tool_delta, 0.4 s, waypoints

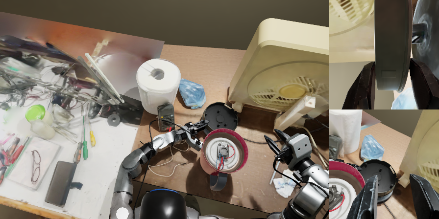R 320 617 209, -38 34 86, 88 -16 45, 30. L 176 863 343, 90 8 42, -8 100 -4, 30. Camera 937, 0 90 43, 100 0 0

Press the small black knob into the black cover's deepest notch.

R500500500499500500501 L501525499498501500470
